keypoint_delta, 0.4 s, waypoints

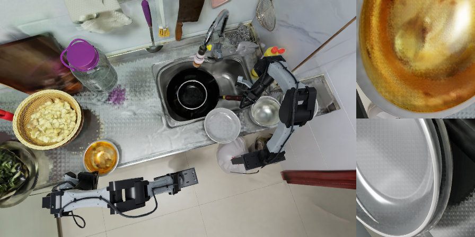R 323 973 306, -46 72 -51, 50 69 53, 46. L -364 957 -28, 8 88 46, 12 -47 88, 16. Camera 1085, 0 97 23, 100 0 0

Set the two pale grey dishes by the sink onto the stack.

R500500500502503502498497498 L489497487492494508496493518
